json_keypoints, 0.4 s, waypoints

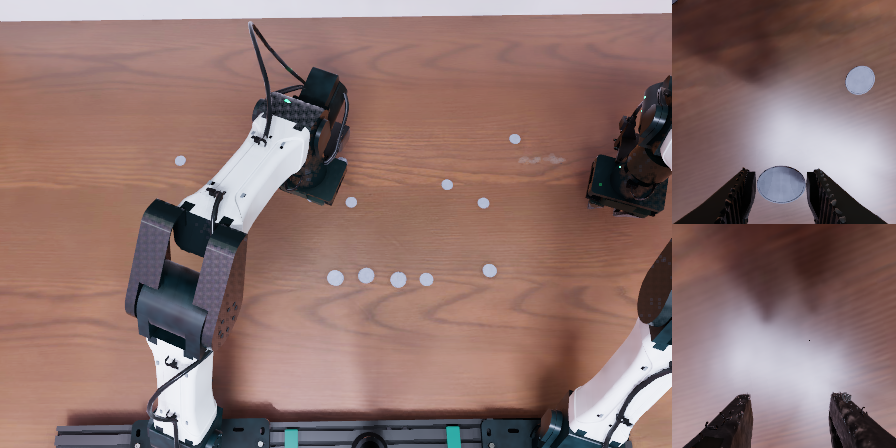R 358 -369 55, -2 1 -100, -31 -95 0, 38. L 382 94 73, 6 -3 -100, -39 -92 0, 21. Camera 30 25 906, 33 4 -94, 0 -100 -4
{"right": {"points": [360.2, -370.1, 175.2, 366.7, -342.0, 55.2, 348.6, -397.0, 55.3]}, "left": {"points": [374.3, 97.2, 192.9, 374.2, 74.8, 73.3, 389.9, 112.3, 73.2]}}

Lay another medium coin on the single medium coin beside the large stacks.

{"right": {"points": [360.2, -370.2, 175.1, 366.8, -341.8, 55.1, 348.5, -397.4, 55.2]}, "left": {"points": [283.5, -51.7, 186.5, 275.0, -65.5, 66.6, 297.1, -44.7, 66.5]}}
